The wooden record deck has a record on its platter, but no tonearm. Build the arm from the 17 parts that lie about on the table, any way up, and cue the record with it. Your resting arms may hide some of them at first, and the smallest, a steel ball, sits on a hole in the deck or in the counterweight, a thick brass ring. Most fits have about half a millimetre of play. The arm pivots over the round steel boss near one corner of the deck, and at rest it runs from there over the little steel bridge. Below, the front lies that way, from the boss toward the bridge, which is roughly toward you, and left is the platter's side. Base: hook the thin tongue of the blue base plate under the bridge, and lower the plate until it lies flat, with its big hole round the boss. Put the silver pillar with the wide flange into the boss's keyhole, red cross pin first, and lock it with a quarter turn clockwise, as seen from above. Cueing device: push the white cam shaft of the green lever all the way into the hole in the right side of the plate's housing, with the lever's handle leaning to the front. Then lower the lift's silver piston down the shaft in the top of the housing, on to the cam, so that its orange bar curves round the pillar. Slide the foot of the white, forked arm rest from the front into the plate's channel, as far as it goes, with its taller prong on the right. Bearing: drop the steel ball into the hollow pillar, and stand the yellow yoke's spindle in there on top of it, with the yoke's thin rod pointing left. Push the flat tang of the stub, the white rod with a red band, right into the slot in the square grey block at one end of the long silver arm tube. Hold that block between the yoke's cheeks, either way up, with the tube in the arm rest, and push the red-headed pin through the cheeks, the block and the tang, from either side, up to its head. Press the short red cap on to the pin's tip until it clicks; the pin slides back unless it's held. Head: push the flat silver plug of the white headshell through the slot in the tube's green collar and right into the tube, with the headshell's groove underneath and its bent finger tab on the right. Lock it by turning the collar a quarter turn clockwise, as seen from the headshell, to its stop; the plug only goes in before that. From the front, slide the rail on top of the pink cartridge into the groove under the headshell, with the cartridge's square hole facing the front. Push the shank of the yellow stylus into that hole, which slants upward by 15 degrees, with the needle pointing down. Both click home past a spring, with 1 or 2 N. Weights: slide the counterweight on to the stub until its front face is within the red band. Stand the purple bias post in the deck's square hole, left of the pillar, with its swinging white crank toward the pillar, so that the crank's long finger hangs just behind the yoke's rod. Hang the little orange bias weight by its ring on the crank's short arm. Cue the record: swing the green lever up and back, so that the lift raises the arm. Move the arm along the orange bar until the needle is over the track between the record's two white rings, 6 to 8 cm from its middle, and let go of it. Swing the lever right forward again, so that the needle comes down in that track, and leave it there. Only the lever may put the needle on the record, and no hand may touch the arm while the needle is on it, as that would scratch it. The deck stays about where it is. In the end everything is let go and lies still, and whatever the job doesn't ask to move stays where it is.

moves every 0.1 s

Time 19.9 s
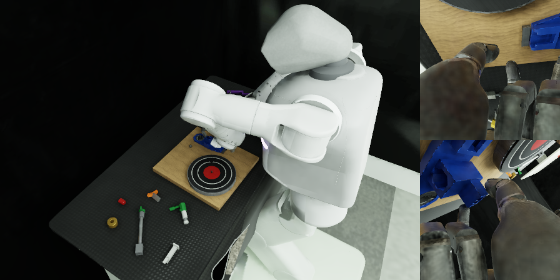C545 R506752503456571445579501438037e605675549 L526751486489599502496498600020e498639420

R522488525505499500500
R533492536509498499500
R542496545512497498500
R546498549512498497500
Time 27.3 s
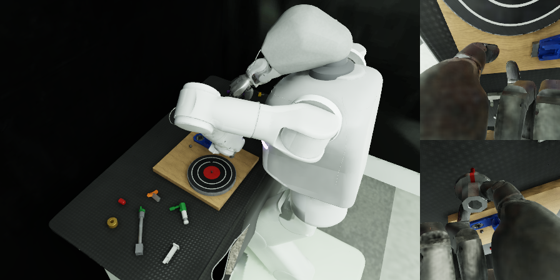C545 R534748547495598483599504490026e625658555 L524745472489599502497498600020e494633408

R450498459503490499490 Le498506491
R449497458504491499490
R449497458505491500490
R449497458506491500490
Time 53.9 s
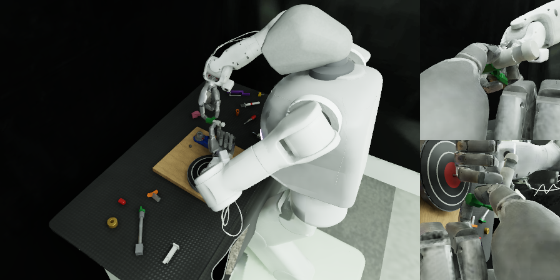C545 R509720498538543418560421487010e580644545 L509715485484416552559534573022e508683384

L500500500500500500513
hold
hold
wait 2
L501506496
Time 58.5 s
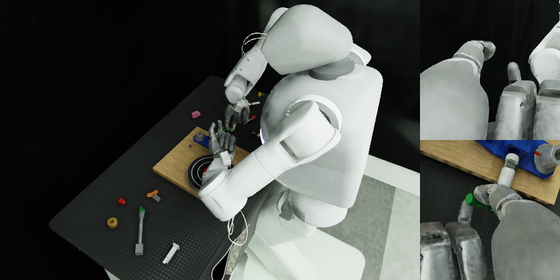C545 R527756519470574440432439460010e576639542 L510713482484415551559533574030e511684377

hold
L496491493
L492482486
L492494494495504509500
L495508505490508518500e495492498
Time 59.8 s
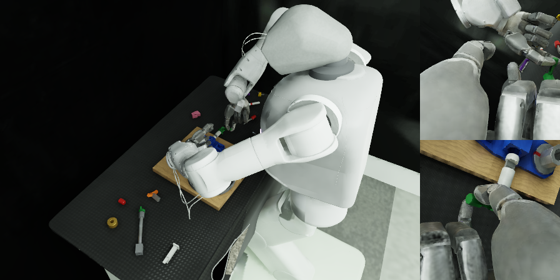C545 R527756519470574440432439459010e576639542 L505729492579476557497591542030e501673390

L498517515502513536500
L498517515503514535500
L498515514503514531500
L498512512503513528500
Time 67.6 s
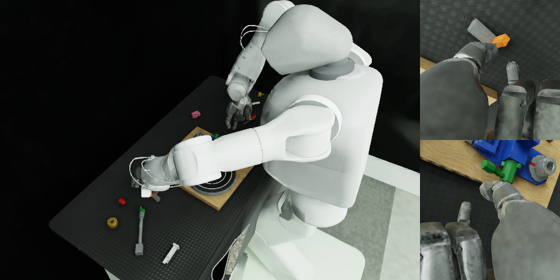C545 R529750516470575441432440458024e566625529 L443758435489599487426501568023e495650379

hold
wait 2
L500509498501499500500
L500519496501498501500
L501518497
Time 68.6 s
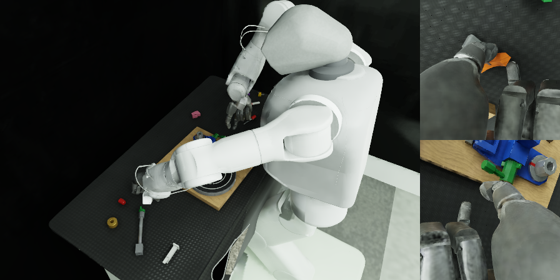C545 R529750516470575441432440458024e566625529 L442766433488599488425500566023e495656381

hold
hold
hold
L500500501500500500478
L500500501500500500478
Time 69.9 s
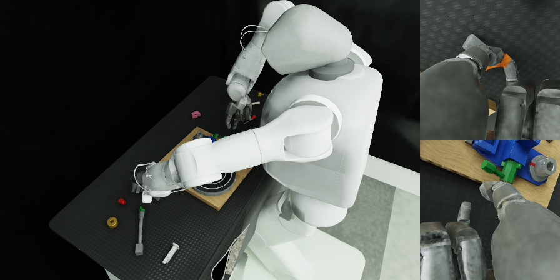C545 R529750516470575441432440458024e566625529 L443764434489599488425500566008e495654380

L499481499
L499482499
L499484499
L499491499
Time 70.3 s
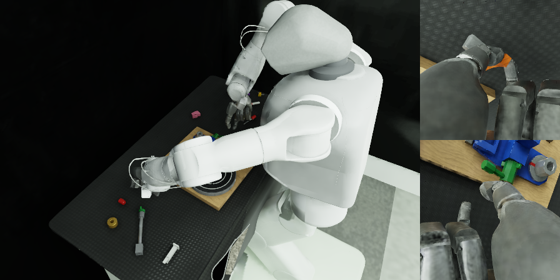C545 R529750516470575441432440458024e566625529 L442757434489599488425500566008e495649377

L499498499
hold
hold
R494490495497505506500 L506492508500501500496
R487480491494510512500 L511485516501502499496
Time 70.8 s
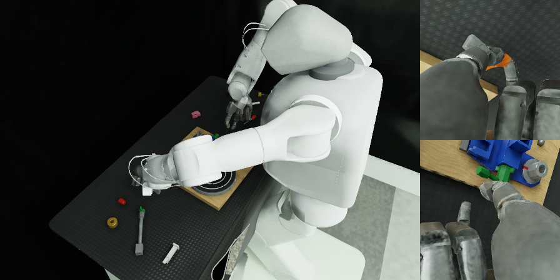C545 R527747514462571440434434463024e570623532 L444754436489599488426500567008e495646376

R479467487492516519500 L516475526501502498496
R474458482489520525500 L522468533501503498496
R471453481487523528500 L524463538501504498496
R469450480487524529500 L525462540500504497496
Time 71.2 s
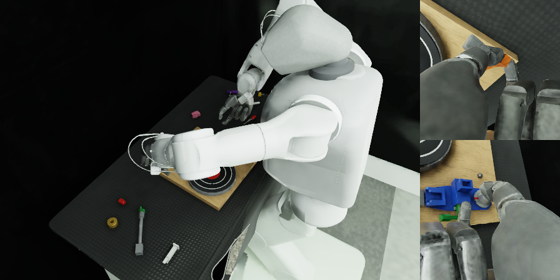C545 R515728506423538449459409494024e583621542 L454741450492599489429502571008e494639377

R469450480487524529500 L526461542499506497496
R471452480487523528500e518530519 L527460542499507498496
R477462483489519523500e506530512 L527460541498507498496
R482471487491516518500 L527461541497507498496
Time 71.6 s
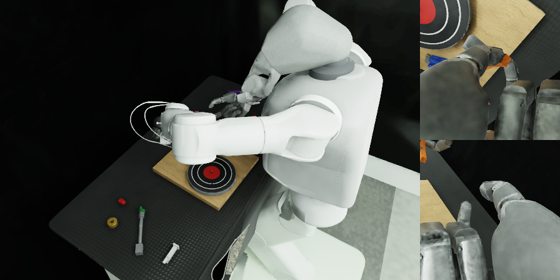C545 R503709499403496475499402518024e589630548 L466724468495599487437507577008e494631383

R481485490495508509500 L528461542496508499496
R480497493 L528461542496509500496
R489499496 L526465538496508500496
R498500498 L523469533495507500496
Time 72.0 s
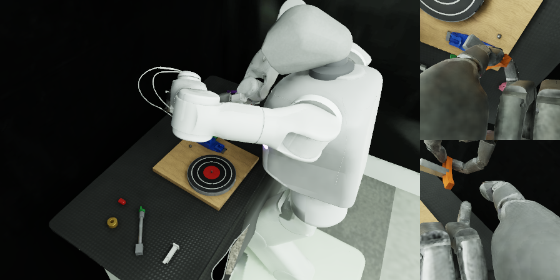C545 R497706496403491479505402520024e585633547 L478708485493598481446513583008e494624395

L517478525496506500496
L512484518497504501496
L506492508
L502498502
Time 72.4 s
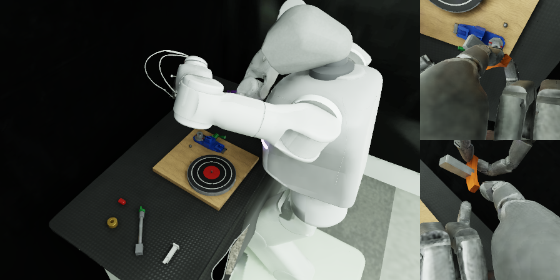C545 R497706496403491479505402520024e585633547 L482702491491597478450515585008e495621401

hold
hold
R494499498
R487498497501501499500
R488499497
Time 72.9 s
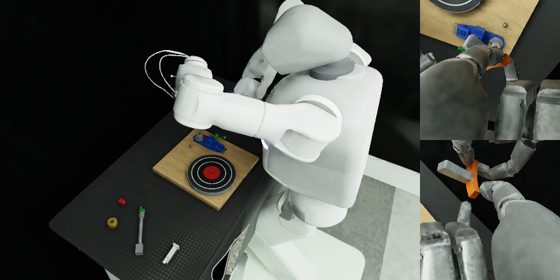C545 R494706496402492480504402520024e583633546 L482702491491597478450515585008e495621401

R491499497
R492499498
R492500498
R496500499e494495495
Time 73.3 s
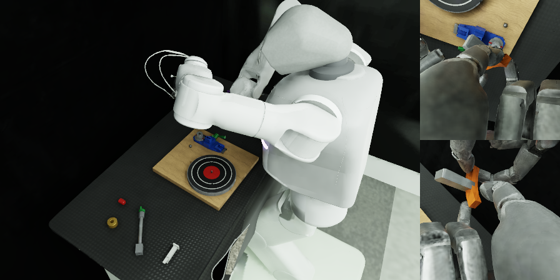C545 R490706495402492480504402520024e581633544 L482702491491597478450515585008e495621401

Re496495496
hold
hold
hold
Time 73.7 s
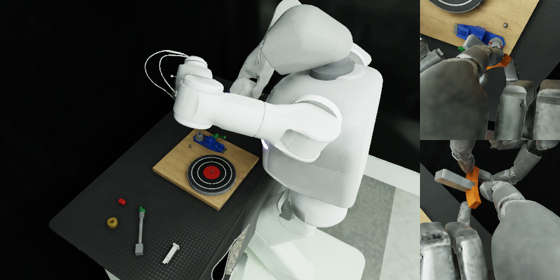C545 R490705495402492480504402520024e580632544 L482702491491597478450515585008e495621401

R500500500500500500474
R500500500500500500474
R499499500500500500494
R499499500500500500494
R500500500500500500494
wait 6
L499500500500500500518
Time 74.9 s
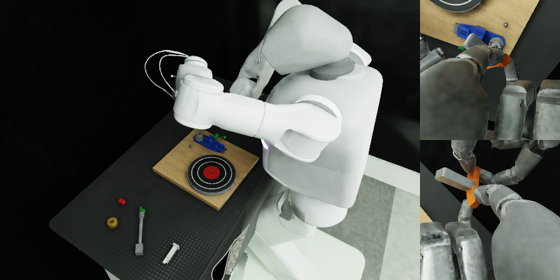C545 R490706495402493480503402520009e580632544 L482702491492597478450515585008e495621401

L499500500500500500518
L500500500500500500510
hold
hold
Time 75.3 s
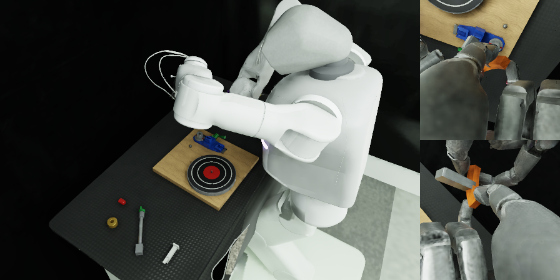C545 R490705495402492480504402520009e580632544 L482702491491597477450515585019e495621401

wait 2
L501492502
L501485504
L501480505
L502479505
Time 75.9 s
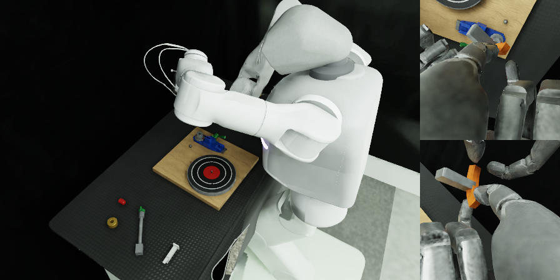C545 R490706495402492480504402520009e580632544 L482696492492597478450515585019e496618401

L501488503
L500497501
hold
hold
R501503501494502498494
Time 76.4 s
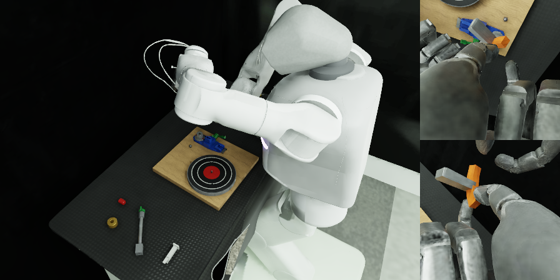C545 R490706495402492480504402520009e580632544 L482694493492597478450515585019e496617401

R501506501488503495494
R502509502482505492494
R503511503477506490494
R503511503476506490494
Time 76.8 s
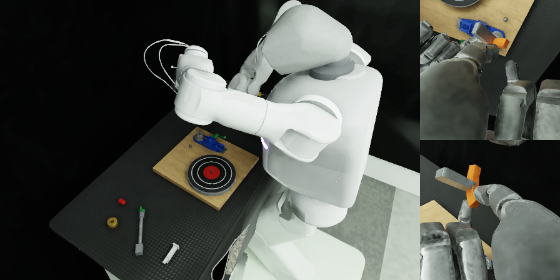C545 R491710496401501489494413549009e584636547 L482694493492597478450515585020e496617401

R503511503478506491494
R502509502484505493494
R502506502488503495494
R501503501494501498494
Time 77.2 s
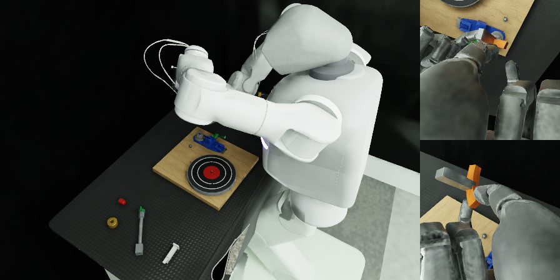C545 R492713497401508494490427568009e587640549 L482694493492597478450515585020e496617401

hold
hold
hold
L501500499503497493500
L502499498506493486500
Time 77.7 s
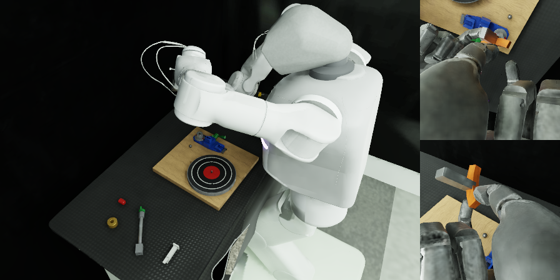C545 R492713497401508494490427568009e587640549 L483694493496598479450516585020e496618400

L501499496509488479500
L502499495512484474500
L501500494512479472500
L501501495511476471500
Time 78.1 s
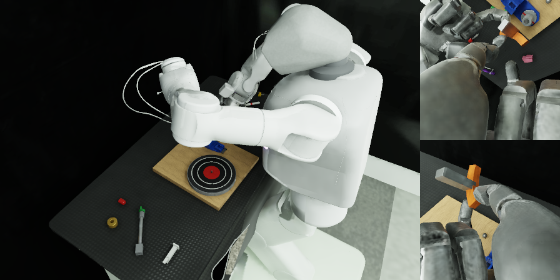C545 R492713497401508494490427568009e587640549 L484693491536593499438525574020e494625391

L501501495510474472500
L502502494509473473500
L502502494508472474500
L501502494506471475500
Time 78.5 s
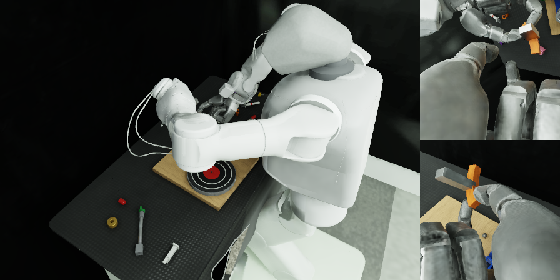C545 R492713497401508494490427568009e587640549 L485693489566565537426548547020e494634378

L501503494503470475500
L502503494502469475500
L502503495500469476500
L502503494498470476500e504499487
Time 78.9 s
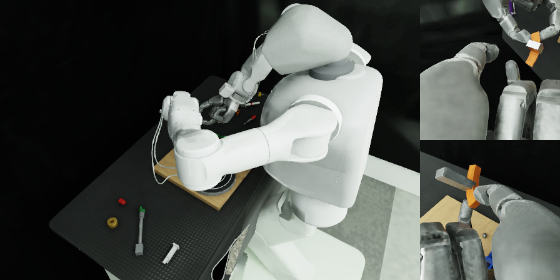C545 R492713497401508494490427568009e587640549 L487695487561539569435575514020e496639370

L502503495497470475500e503495491
L501503495496470475500
L501504495494471475500
L501505495493471475500
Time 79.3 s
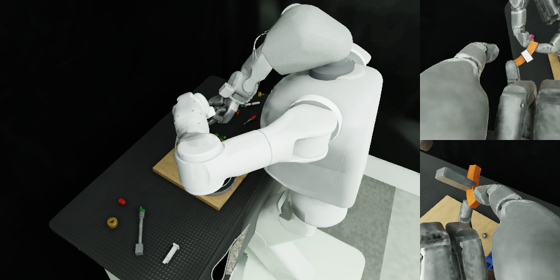C545 R492713497401508494490427568009e587640549 L487696485536526590470594485020e497639367

L503505495492472474500
L503506495491473473500e498494506
L503506496491475472500e496492509
L501503496491476473500
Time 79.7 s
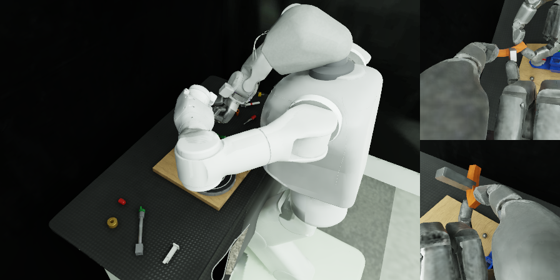C545 R492713497401508494490427568009e587640549 L488698483509530595521593469020e496638369

L501505496490476471500
L502507496490477470500
L503508496491479470500e496471517
L501505496491479469500e497468519
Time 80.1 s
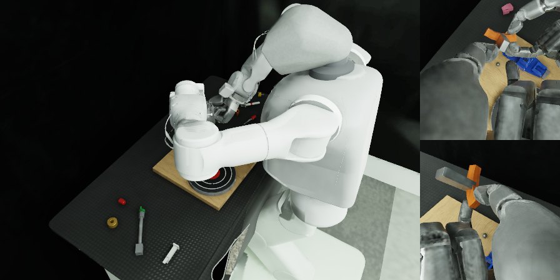C545 R492713497401508494490427568009e587640549 L490701481494544590570566473020e495634375

L500504498493483475500
L500505499495488481500
L500509507497494489500e498488520
L499510516e497490526
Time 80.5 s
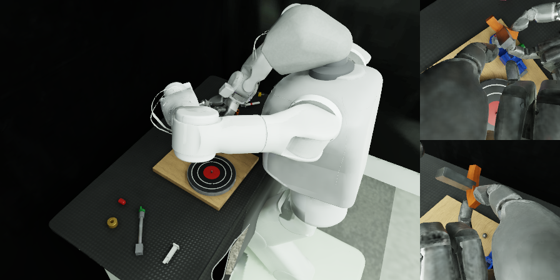C545 R492713497401508494490427568009e587640549 L489704483491551585587546481020e494628382

L500505511
L501501502
hold
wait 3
L499504506499500501500
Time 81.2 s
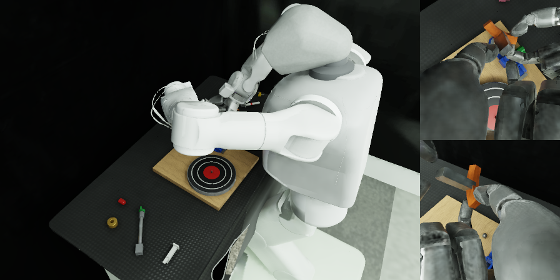C545 R492713497401508494490427568009e587640549 L489705485491552585587546481020e494627386

L498508512
L500507512499500501500
L500505510e501488520
L499505508e502486520
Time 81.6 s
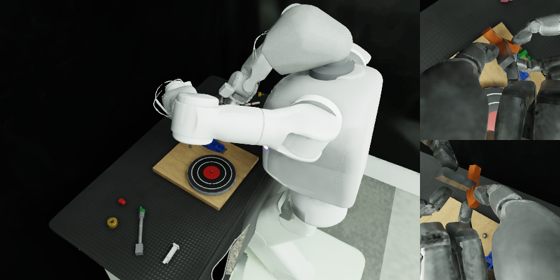C545 R492713497401508494490427568009e587640549 L489708489490553585586547481020e494626392

L499504507
L500502504
hold
hold
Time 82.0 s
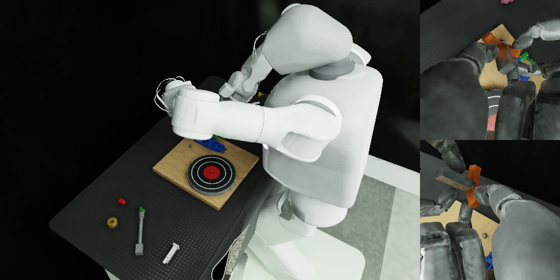C545 R492713497401508494490427568009e587640549 L488709490490553585586547480020e494625395

hold
L501500501500500500479
L501500501500500500479
L500500500500500500495
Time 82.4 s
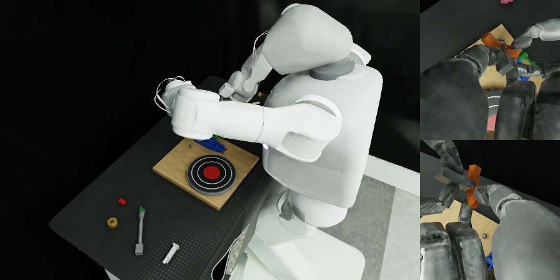C545 R492713497401508494490427568009e587640549 L489709491491553585586547480008e494625395

L500500500500500500495
L500500500500500500495
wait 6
R500500500500500500519
R500500500500500500519
R500500500500500500512
hold
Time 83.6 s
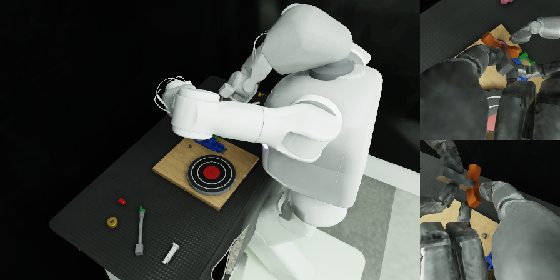C545 R492713497401508494490427568023e588640549 L489709491491553585586547480008e494625395

hold
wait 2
R508499500
R516498501
R519498503
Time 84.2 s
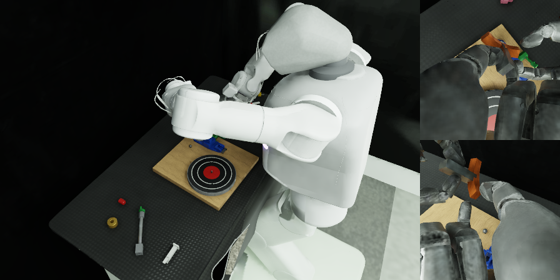C545 R497713497401508494490427568023e590639550 L489709491491553585586547480008e494625395

R520498502
R511498502
R502499501
hold
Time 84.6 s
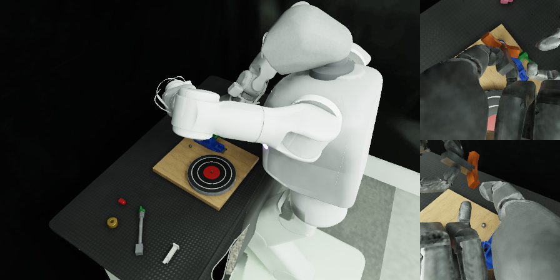C545 R501713497401508494490427568023e594638552 L489709491491553585586547480008e494625395

hold
R502492502503493500500 L500499500502505506495
R503485504505486500500 L499498500505511512495
R503477506508479501500 L499497500508517519495
R504471507510473501500 L499496500510521525495e503489495
